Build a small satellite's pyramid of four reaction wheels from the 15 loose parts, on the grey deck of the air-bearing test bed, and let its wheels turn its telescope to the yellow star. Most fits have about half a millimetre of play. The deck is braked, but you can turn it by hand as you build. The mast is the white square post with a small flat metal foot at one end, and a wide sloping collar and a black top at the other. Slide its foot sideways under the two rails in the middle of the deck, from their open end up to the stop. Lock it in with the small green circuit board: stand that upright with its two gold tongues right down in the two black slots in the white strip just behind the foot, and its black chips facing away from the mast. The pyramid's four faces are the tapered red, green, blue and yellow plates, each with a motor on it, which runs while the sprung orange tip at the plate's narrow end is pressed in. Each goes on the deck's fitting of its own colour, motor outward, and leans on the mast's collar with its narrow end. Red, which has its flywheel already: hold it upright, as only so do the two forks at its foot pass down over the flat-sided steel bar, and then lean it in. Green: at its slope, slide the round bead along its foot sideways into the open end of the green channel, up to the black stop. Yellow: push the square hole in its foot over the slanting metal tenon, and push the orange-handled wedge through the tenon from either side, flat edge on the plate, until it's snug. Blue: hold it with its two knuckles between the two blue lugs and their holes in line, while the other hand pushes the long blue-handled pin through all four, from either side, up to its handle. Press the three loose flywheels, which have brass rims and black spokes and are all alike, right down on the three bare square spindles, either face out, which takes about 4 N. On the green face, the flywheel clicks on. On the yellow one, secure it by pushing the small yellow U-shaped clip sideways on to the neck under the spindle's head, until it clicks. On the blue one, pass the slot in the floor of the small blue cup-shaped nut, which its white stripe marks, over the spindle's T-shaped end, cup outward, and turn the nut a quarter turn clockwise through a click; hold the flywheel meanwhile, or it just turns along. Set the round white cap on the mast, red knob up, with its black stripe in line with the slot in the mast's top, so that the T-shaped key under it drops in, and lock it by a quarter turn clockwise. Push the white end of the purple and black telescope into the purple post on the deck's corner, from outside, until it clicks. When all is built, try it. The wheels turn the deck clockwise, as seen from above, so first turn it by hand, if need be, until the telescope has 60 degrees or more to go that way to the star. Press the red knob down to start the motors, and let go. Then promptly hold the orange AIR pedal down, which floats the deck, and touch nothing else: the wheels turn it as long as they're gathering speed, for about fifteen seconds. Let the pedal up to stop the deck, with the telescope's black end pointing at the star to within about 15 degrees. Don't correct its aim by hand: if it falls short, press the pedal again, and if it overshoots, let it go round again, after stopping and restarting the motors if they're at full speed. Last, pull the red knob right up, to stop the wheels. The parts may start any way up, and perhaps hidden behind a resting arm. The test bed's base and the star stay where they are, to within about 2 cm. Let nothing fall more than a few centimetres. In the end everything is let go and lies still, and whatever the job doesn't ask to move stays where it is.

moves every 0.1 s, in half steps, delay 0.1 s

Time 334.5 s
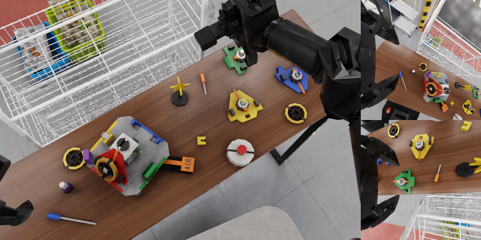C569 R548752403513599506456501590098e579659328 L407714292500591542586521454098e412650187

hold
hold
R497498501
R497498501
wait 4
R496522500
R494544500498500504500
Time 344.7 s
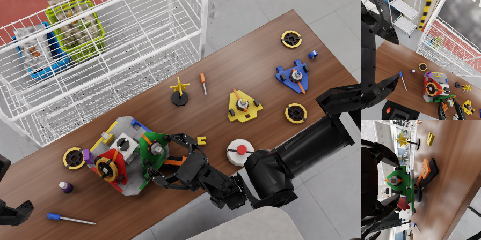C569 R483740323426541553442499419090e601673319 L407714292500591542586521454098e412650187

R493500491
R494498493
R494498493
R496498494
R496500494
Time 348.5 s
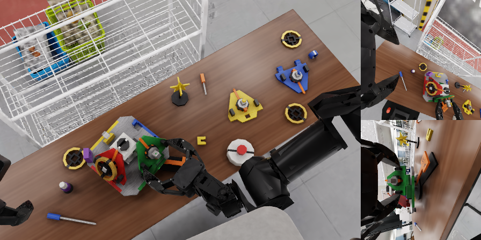C569 R482740320427540555439498421090e598675319 L407714292500591542586521454098e412650187

hold
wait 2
R496500494
R493500491
R487500484
R484500481
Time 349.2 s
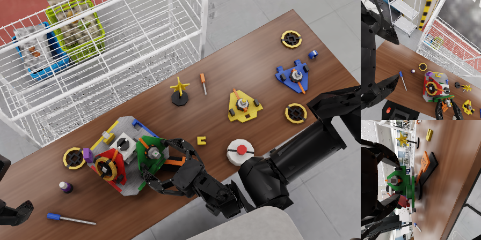C569 R481740320428541556439499421090e597675319 L407714292500591542586521454098e412650187

R483500478
R485500479
R484500481
R485500483
R489500485
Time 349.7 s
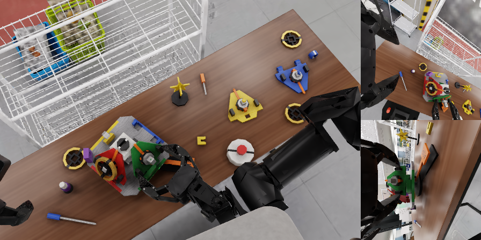C569 R478740316427541556439499421090e593677318 L407714292500591542586521454098e412650187

R490500487
R489500485
R487500484
R491502490498500499490
R494502493497500497490
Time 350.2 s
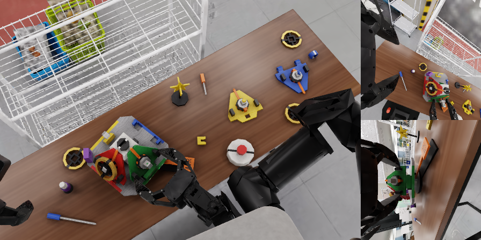C569 R476740314428541556439499421090e591679318 L407714292500591542586521454098e412650187

R495502496
R497500497
R498500495
R498500495
R497500497
hold
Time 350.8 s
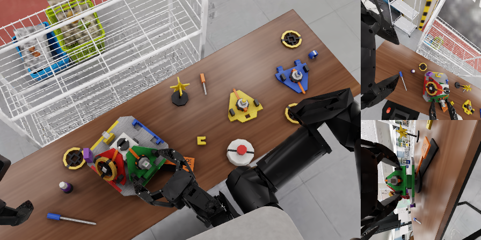C569 R476740313428542555438499421090e590679318 L407714292500591542586521454098e412650187

hold
hold
R499500497
R497500497500504500490
hold
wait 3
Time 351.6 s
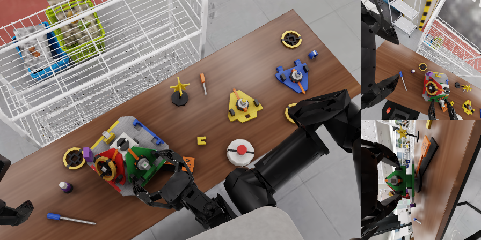C569 R476740313429542556437499422090e589679318 L407714292500591542586521454098e412650187

R501500498500500500514 L500500500500500500460
R501500498500500500508 L500500500500500500460
R500500500500500500507 L500500500500500500460
R500500500500500500505 L500500500500500500460
L500500500500500500460
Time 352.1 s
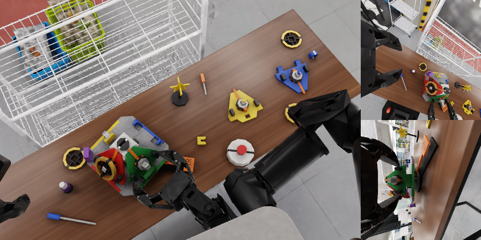C569 R475740313429542556437499422096e589679318 L407714292500591542586521454059e412650187

L500500500500500500460
L500500500500500500460
L500500500500500500472
L500500500500500500487
hold
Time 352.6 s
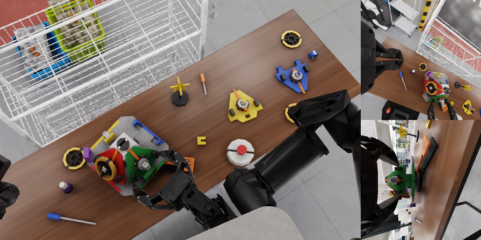C569 R475740313429542556437499422097e589679318 L407714292500591542586521454000e412650187

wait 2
R509494493
R519490486
R536478487499500502500
R548468487497502503500
R555464509491512507500
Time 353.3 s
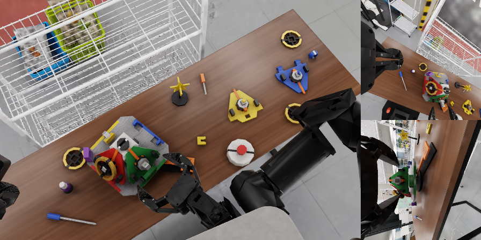C569 R480737310429542556437498422097e593678318 L407714292500591542586521454000e412650187

R551464529485518511500
R544472535485516511500
R542474539483518515500
R546474547480524518500
R530486532487516510500
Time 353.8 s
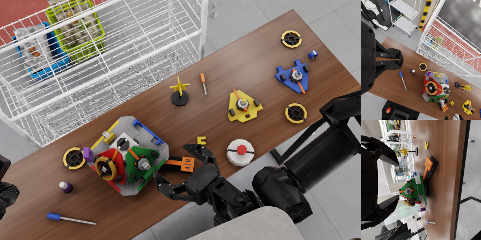C569 R492729318433542561427480434097e605674317 L407714292500591542586521454000e412650187

R526486530488516513500
R533480542482522518500
R540482549479526519500
R538480550481526520500
R537482548480526522500
